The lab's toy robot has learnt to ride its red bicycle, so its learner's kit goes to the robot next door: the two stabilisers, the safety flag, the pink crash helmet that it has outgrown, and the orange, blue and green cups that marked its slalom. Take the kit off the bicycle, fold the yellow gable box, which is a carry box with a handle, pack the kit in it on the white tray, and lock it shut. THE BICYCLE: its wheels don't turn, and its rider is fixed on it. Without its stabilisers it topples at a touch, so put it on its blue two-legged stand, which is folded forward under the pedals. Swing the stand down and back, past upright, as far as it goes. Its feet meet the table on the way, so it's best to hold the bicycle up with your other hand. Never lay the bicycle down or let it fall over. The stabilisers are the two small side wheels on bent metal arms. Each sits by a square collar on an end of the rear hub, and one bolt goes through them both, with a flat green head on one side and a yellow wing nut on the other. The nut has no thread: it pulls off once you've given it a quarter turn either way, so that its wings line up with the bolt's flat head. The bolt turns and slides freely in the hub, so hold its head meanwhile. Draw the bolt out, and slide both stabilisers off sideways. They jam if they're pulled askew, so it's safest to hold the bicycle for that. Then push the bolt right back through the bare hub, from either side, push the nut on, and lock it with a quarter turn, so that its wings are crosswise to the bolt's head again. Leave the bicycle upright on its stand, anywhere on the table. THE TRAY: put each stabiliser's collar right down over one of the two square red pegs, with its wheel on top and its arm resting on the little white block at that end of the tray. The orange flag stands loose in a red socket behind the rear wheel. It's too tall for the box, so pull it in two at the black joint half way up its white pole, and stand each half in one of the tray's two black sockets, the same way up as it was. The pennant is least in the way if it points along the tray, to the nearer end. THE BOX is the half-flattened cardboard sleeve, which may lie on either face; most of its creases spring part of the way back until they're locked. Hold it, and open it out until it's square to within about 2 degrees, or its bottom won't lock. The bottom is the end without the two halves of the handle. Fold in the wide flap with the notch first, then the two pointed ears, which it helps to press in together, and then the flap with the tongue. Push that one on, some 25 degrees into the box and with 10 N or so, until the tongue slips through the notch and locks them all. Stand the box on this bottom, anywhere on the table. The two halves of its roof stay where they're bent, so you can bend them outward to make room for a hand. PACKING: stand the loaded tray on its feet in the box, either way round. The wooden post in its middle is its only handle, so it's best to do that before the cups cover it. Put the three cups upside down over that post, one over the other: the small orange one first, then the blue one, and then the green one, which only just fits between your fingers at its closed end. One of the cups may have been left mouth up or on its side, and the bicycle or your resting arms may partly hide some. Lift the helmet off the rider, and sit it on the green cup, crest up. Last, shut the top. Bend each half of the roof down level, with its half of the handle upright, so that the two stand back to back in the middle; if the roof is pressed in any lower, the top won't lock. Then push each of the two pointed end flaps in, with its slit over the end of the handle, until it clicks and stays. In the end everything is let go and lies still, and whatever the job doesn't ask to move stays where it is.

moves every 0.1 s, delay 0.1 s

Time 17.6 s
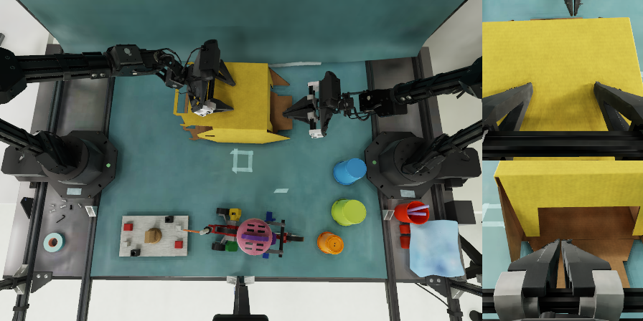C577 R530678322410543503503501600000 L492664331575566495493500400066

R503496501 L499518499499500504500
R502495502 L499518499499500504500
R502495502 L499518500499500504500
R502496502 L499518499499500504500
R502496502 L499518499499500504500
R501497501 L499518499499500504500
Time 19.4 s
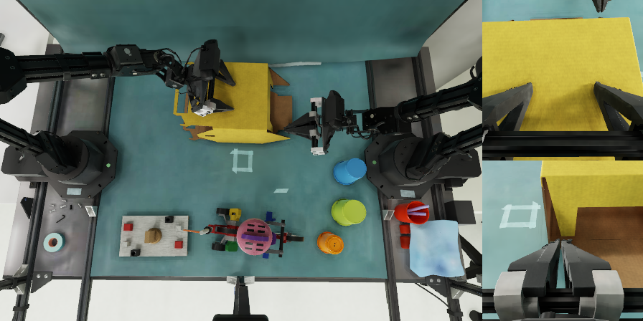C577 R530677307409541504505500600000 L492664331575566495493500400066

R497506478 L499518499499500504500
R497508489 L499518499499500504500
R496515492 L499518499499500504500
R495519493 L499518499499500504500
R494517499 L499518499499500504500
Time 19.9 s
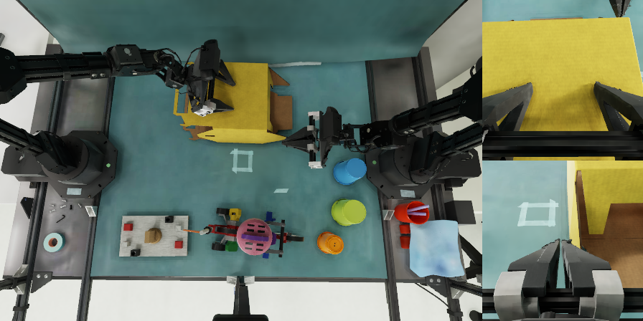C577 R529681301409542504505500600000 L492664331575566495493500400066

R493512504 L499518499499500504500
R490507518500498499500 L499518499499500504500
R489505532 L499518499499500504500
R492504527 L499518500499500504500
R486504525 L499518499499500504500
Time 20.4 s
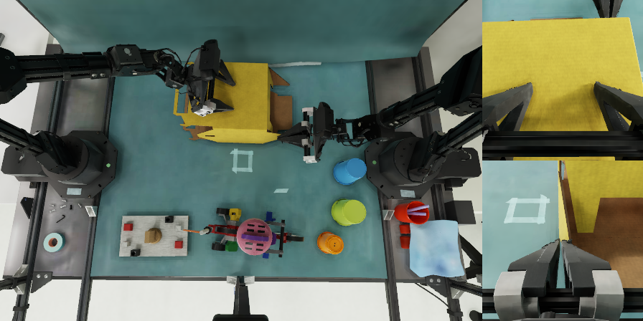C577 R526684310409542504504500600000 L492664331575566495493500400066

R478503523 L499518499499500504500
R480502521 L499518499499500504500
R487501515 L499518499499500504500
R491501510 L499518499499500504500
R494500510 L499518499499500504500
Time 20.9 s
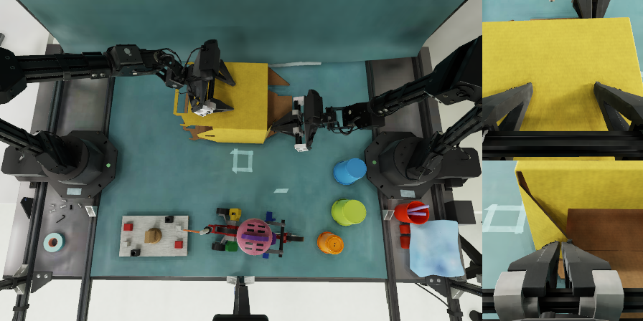C577 R520684315410543502502500600000 L492664331575566495493500400066

R496499510 L499518499499500504500
R509494516 L499518499499500504500
R520488522 L499518500499500504500
R521487520 L499518499499500504500
R520490524500503501500 L499518499499500504500
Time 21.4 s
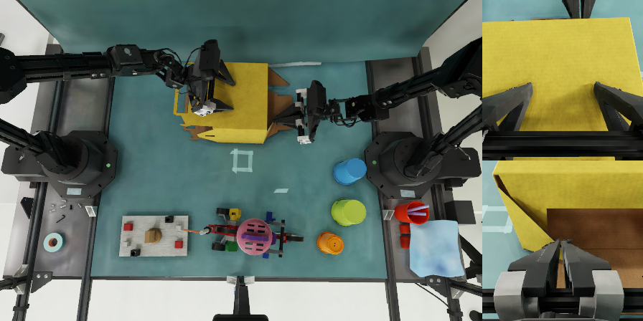C577 R525681322409542503504500600000 L492664331575566495493500400066

R518492527499504501500 L499518499499500504500
R514493526499505501500 L499518500499500504500
R508494531500507501500 L499518499499500504500
R502495536501508500500 L499518499499500504500
R500495543501510500500 L499518499499500504500
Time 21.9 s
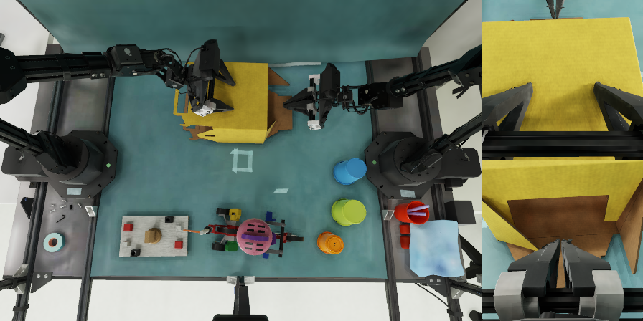C577 R530679334410542510511500599000 L492664331575566495493500400066

R500498534500508500500 L499518499499500504500
R499500533500508500500 L499518499499500504500
R499500538499509500500 L499518499499500504500
R499499545499510500500 L499518499499500504500
R500499536500508500500 L499518499499500504500
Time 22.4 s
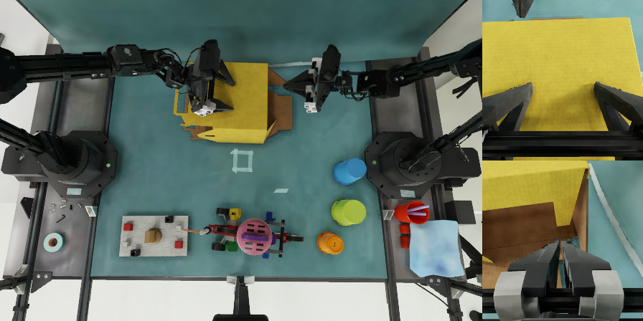C577 R531678349412542522524500597000 L492664331575566495493500400066

R499501529500507500500 L499518499499500504500
R498503526500506500500 L499518499499500504500
R496507522500505500500 L499518499499500504500
R495510518500504501500 L499518499499500504500
R492513509 L499518499499500504500
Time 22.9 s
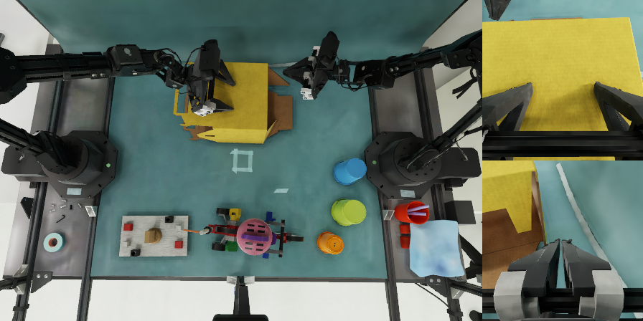C577 R531681359414542529532500595000 L492664331575566495493500400066

R491514503 L498518499499500504500
R490510492500498500500 L499518499499500504500
R488506483500495499500 L499518499499500504500
R483503472500491499500 L499518499499500504500
R481503463499487499500 L499518499499500504500
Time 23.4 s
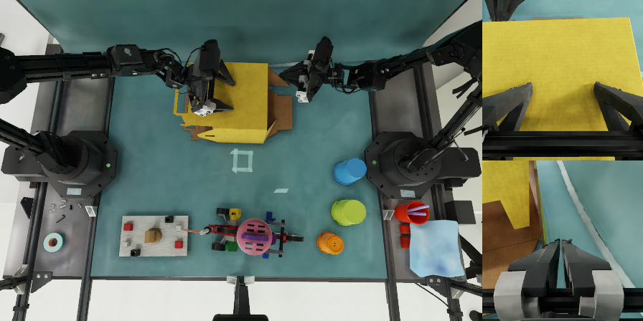C577 R528684356413543527529500596000 L492664331575566495493500400066

R483502467500488499500 L499518499499500504500
R481501473500489499500 L499518499499500504500
R479500479500490499500 L499518499499500504500
R484500485500492500500 L499518499499500504500
R488500490500494500500 L499518499499500504500
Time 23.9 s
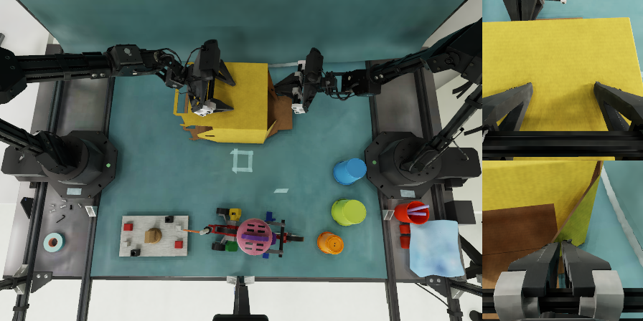C577 R522685346411544514515500599000 L492664331575566495493500400066

R497502488499495499540 L499518499499500504500
R503502483499495499540 L499518499499500504500
R513504475499495498540 L499518499499500504500
R520504469500494498532 L499518499499500504500
R525503468501494498519 L499518499499500504500
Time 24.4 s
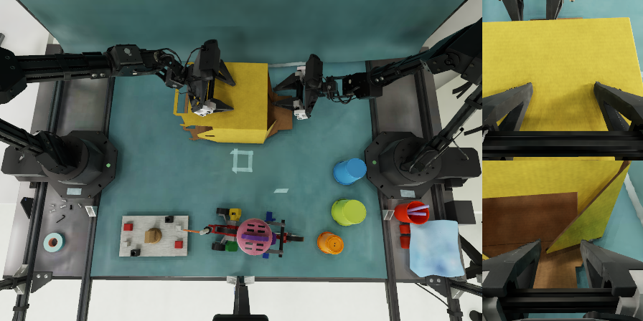C577 R526687338412546507508501600053 L492664331575566495493500400066

R527504469501494498508 L499518499499500504500
R518502481500496498500 L499518499499500504500
R508500491 L499518499499500504500
R502498497 L499518499499500504500
L499518499499500504500
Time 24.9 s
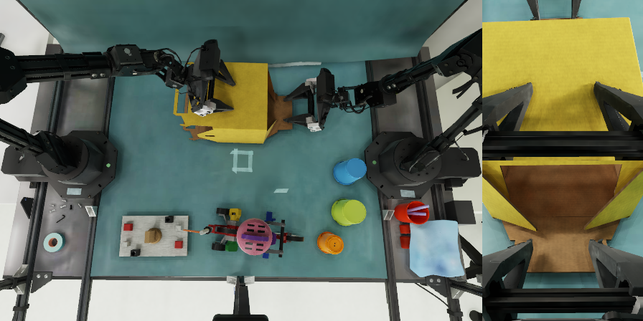C577 R532688330412548502503500600060 L492664331575566495493500400066

R489499500 L499518499499500504500
R477500501 L499518499499500504500
R468499500 L499518499499500504500
R465500499 L499518499499500504500
R467501501 L499518499499500504500
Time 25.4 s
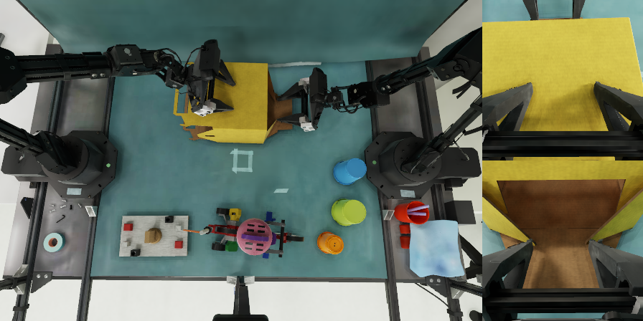C577 R526687331412548503503500600060 L492664331575566495493500400066

R467501501 L499518499499500504500
R467500500 L499518499499500504500
R467500500 L499518499499500504500
R491498500500500503500 L499518499499500504500
R516497499500500505500 L499518499499500504500
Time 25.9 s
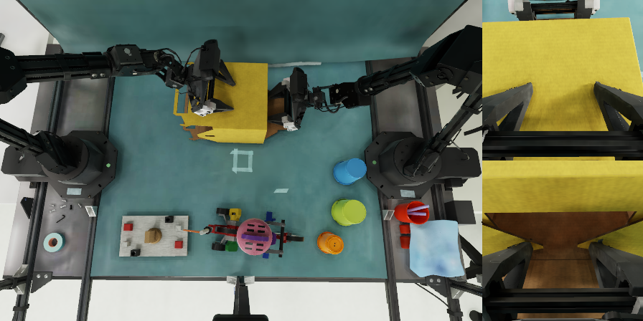C577 R514688331412548503503500600060 L492664331575566495493500400066

R532497499500500505500 L499518499499500504500
R540498500500504504500 L499518499499500504500
R538497500501506504500 L499518499499500504500
R533497498501506504500 L499518499499500504500
R525498499500505503500 L499518499499500504500
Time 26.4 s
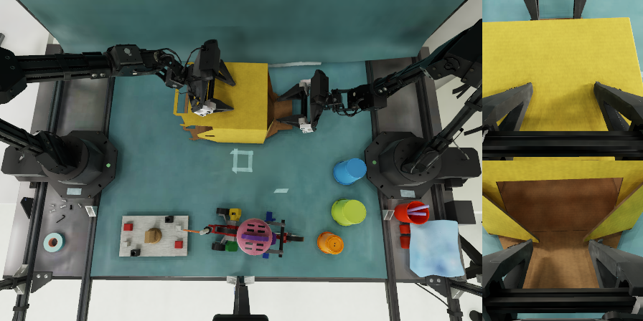C577 R528688330410543506507500600060 L492664331575566495493500400066

R520499499500506501460 L499518499499500504500
R517500499500507500460 L499518499499500504500
R515500499500507500460 L499518499499500504500
R513501499500506500471 L499518499499500504500
R511501499500505500484 L499518499499500504500
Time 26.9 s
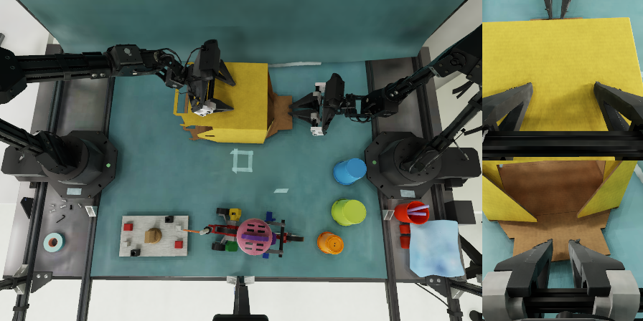C577 R536688330410542515516501599008 L492664331575566495493500400066

R510501500500504500500 L499518499499500504500
R510501499500504500500 L499518499499500504500
R510501500500504500500 L499518499499500504500
R509501499500503500500 L499518499499500504500
R506501499 L499518499499500504500
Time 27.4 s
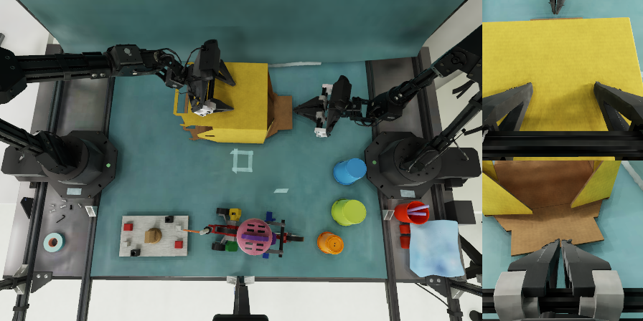C577 R541688330411542521523500597000 L492664331575566495493500400066

R503501498 L499518499499500504500
R501501498 L499518499499500504500
R501501498 L499518499499500504500
R501501498 L499518499499500504500
R501501498 L499518499499500504500
R501501498 L499518499499500504500
L499518499499500504500
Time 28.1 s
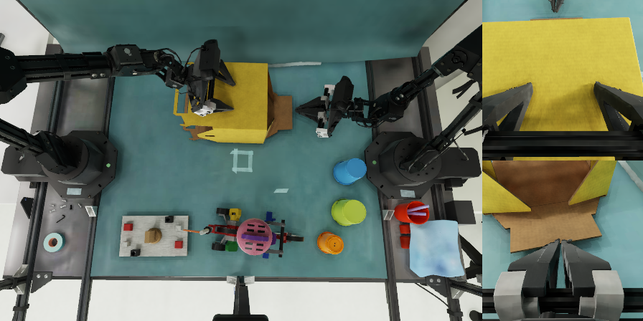C577 R541688330412542521524500597000 L492664331575566495493500400066

L499518499499500504500
L499518499499500504500
L499518499499500504500
R498512500500501500500 L499518499499500504500
R496523500 L499518499499500504500
R496520500 L499518499499500504500
R496510500 L499518499499500504500
R490503501 L499518499499500504500
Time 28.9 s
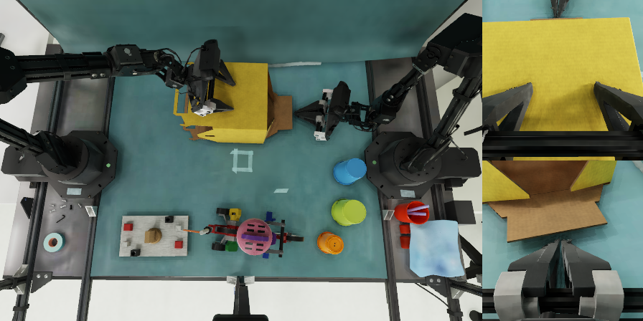C577 R541693330412542522525501597000 L492664331575566495493500400066

R483501502 L499518499499500504500
R477500501 L499518499499500504500
R476499501 L499518499499500504500
R475493502500497499500 L496528496498500506500
R473487502500494499500 L493537494498501509500
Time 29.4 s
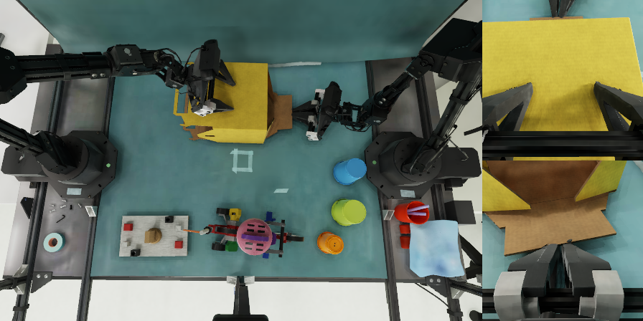C577 R534694330413543522524501597000 L492664331575566495493500400066

R472477503500490500500 L493536495498501508500
R474471503501488501500 L493535494498501508500
R469470504502488501500 L493535495498501508500
R463471506502488501500 L493535495498501508500
R470478506502492502500 L493535495498501508500
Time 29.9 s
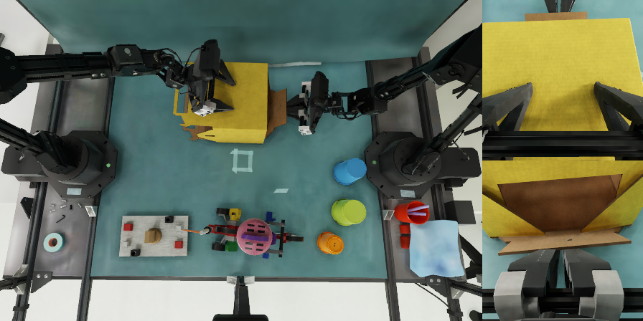C577 R524686330411545507509502600000 L492664331575566495493500400066

R470484504503495502500 L493535495498501508500
R465485503502498503500 L493535495498501508500
R461487502502498504500 L493535495498501508500
R461490500501498504500 L493535495498501509500
R473493500501499503500 L493535495498501509500
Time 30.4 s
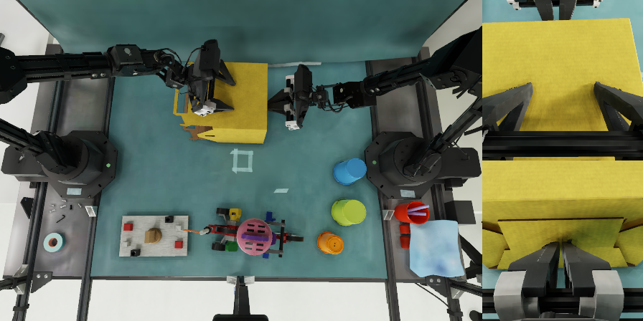C577 R513683331410544503504500600000 L492664331575566495493500400066

R481492500501499503500 L493535494498501508500
R502490500 L493535494498501508500
R518486500 L493535494498501508500
R522485501 L493535495498501508500
R528485505500502502500 L493535494498501508500
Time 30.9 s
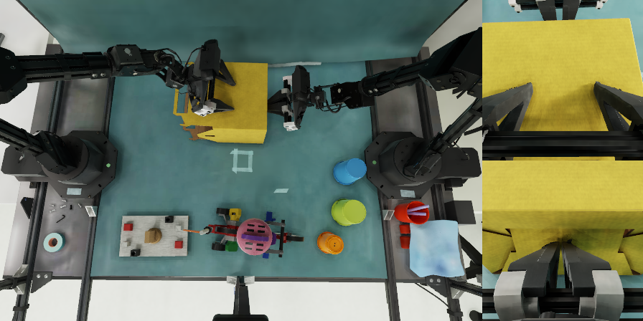C577 R516681330410543502502500600000 L492664331575566495493500400066

R529486503 L493535494498501508500
R528486503 L493535494498501508500
R517489504 L492535495498501508500
R514492503 L493535494498501508500
R513492502 L493535494498501508500
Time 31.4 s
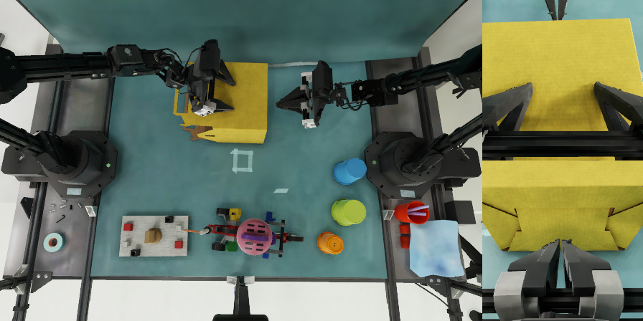C577 R526677330410543503503500600000 L492664331575566495493500400066

R513492503 L493535494498501508500
R511492504 L493535494498501509500
R509494503 L493534494498501508500
R508495503 L493535495498501508500
R508495503 L492535494498501508500
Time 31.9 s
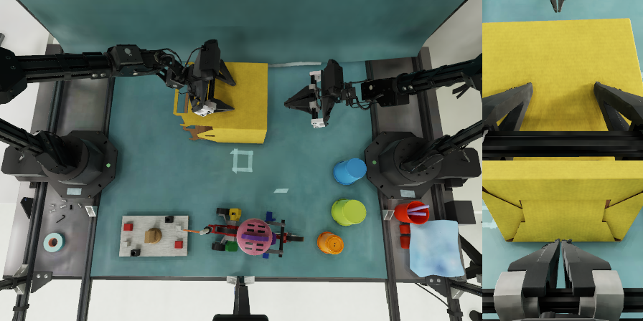C577 R532676329409542503503500600000 L492664331575566495493500400066

R507495504 L492536495498501509500
R507495504 L493535495498501509500
R504496504 L492535494498501508500
R501497503 L493534494498501508500
R499497503 L493535494498501508500
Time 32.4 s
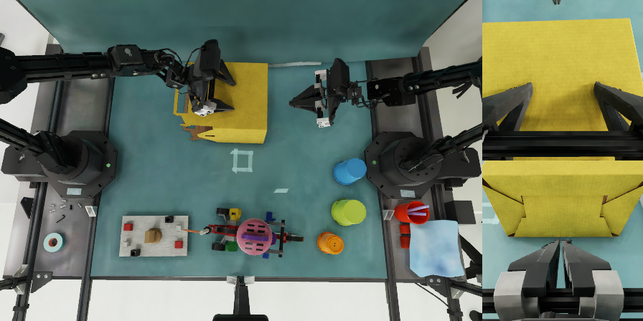C577 R534675330409542503503500600000 L492664331575566495494500400066

R499497503 L492535494498501508500
R499497503 L492535494498501508500
R499497503 L493535494498501508500
R499498503 L492535494498502509500
R499498503 L492535494498502509500
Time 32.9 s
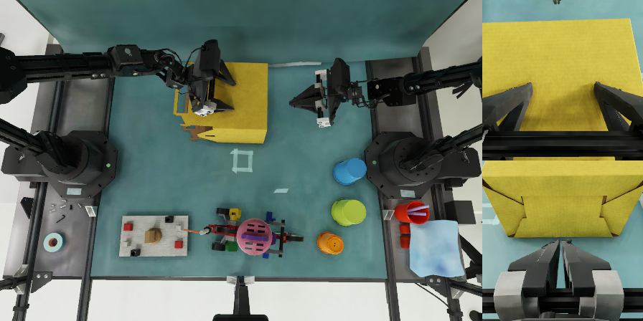C577 R534674330409542503503500600000 L492664331575566495494500400066

R499498503 L493534495498501508500
R499499503 L493535495498501508500
R499499502 L492535494498501508500
L492535494498502508500
L492535494498502508500
L492535494498501508500
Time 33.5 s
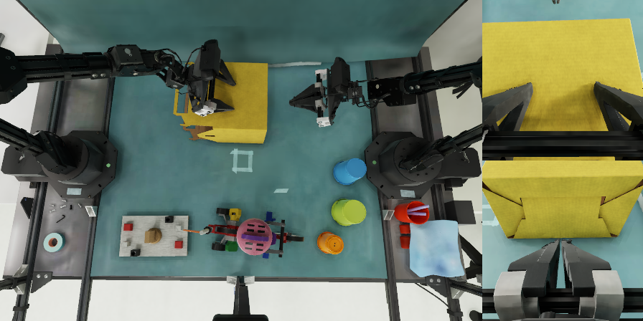C577 R534674330409542503504500600000 L492664331575566495494500400066

L492535495498501509500
L492535495498501509500
L492535494498502508500
L493534494498502508500
L492535494498501508500
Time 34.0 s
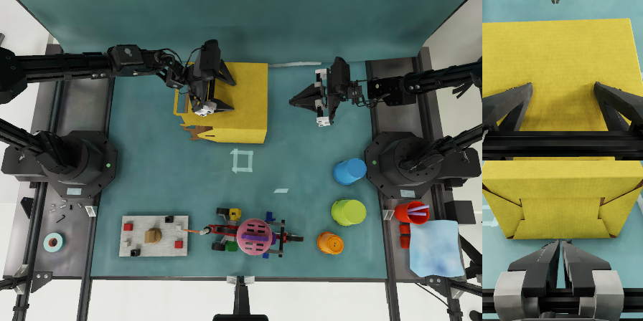C577 R534674330409542503504500600000 L492664331575566495493500400066

R502498500499501499534 L494522496499501507500
R504495500499500499534 L496509497499501505500
R506493500498500499525 L497498498499501503500
R507493500499499498506 L500487500500500500500
R506494499 L489488509499500498500
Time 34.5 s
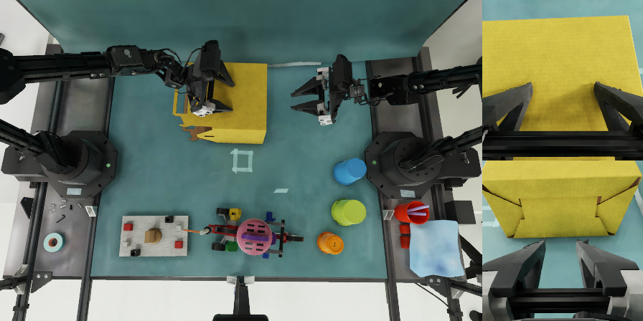C577 R536672331410543503504503600033 L491663329572569493492499400066

R505494499499499499500 L478489519499501496500
R504495500 L468491528498500496500
R503497499 L477493525498498497500
R503497499499499499500 L477493522499498496500
R503496500 L475493521499499494500
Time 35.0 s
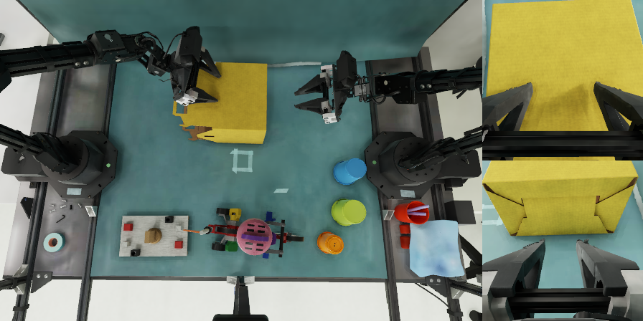C577 R537670330410544501504504600033 L481661336574566489488498401066

R504495500 L469492526498498493500
R503496500500500499500 L477494523498497494500
R503496500 L477494522499497494500
R503497499499499498500 L475494521499498492500
R504496500 L468493526499496490500
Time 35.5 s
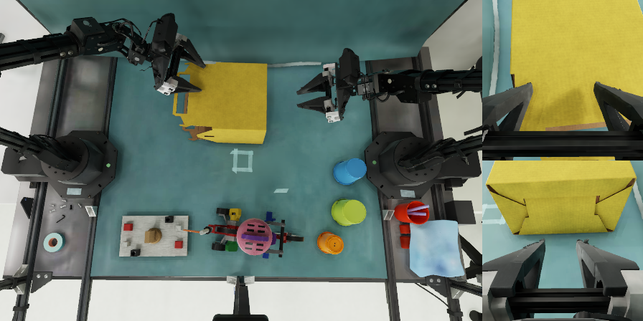C577 R539669330411546501503505600033 L469659343580559487486498401066

R503497501 L476495522499495493500
R502497500501500498500 L477496522499495492468
R503496500 L475497521500496489468
R503495500 L469498526500495487480
R504494500500499498500 L471506526498494486500
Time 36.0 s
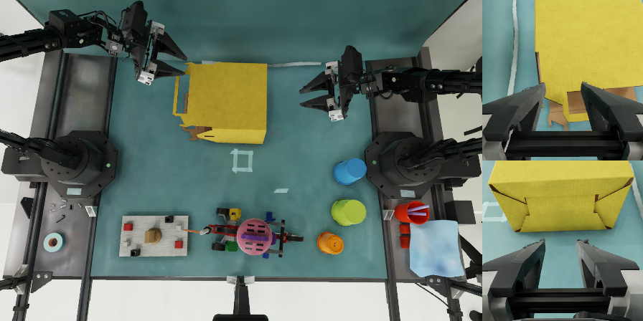C577 R540667330412548501503504600033 L457657352588547491490501401035

R505494500500499497500 L477512521497496485500
R506493501500500497500 L488522514495499483500
R506493501501500497500 L494528510494500482500
R506494501501500497500 L500535507495499480500
R506494502502500496500 L503540505496497478500
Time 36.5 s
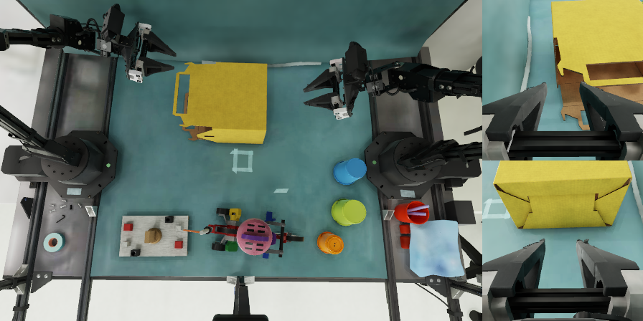C577 R543664330414551500503504600033 L451666357597523489489501401035

R504496501 L502529504496497486500
R504495502 L505525504497495489500
R504495501501500497500 L509525505499494488500
R505494502501500497500 L521524503499495490500
R504495501502500497500 L530518501499497493500
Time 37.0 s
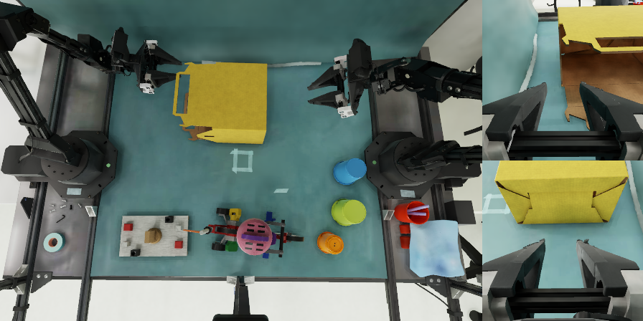C577 R545662330416555501503503600033 L454677359600503495495501400035

R504496502 L532512500500498496500
R503496502501500498500 L528508501
R502497502 L522506502
R501497502501501499500 L518505503
R501498502 L515505502
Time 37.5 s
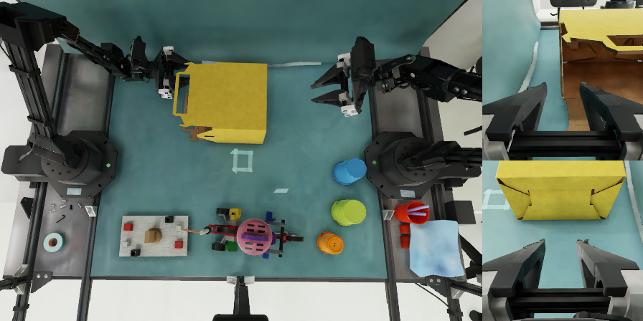C577 R547660330418557502503501600033 L466680358600499496496502400035

R501498501500500499500 L512505502
L511505502
R500499502 L510505502
R500499502500501499500 L510504502
R500498502 L511504502
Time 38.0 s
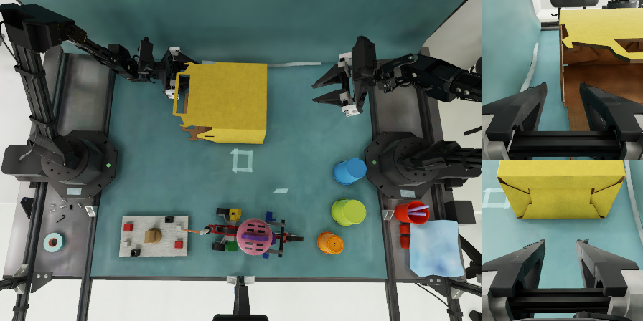C577 R547660330418558502503501600033 L470680358600499496496502400035

L508504502
L505504502
L503503502
L501504502
L501503502
L501503502
L501502502
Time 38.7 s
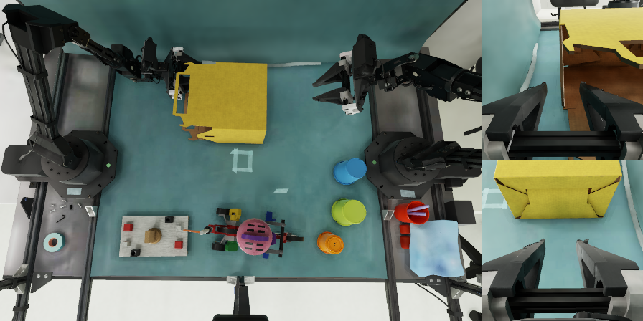C577 R547659331419558503504500600033 L471681358600499496496502400035

L501502501
hold
hold
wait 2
L509500499
L517499499
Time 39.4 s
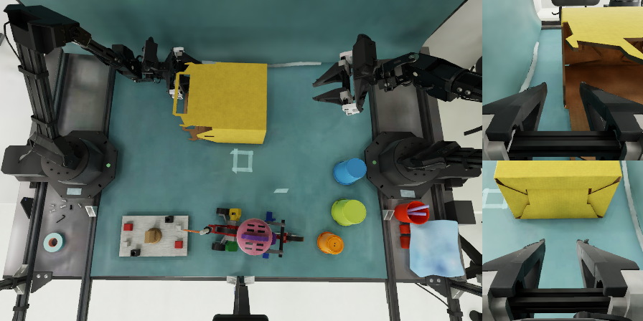C577 R547659331419558503504500600033 L472681358600499497497501400035

L515499499
L515499498
L513500501
L513500501
L509499500
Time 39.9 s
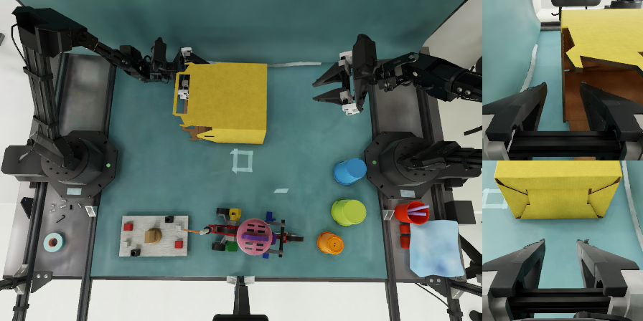C577 R547659331419558503504500600033 L479681358600499496496501400035

L508499500
L507499501
L508499501
L509500500
L509499500
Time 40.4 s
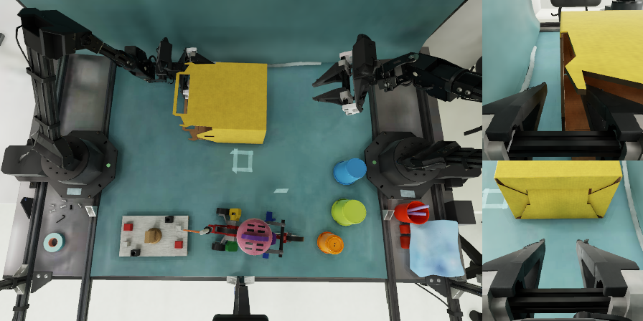C577 R547659331419558503504500600033 L483681357600499496496501400035

L507499501
L504499501
L502499501
L501499502500500500466
L500500501500500500466
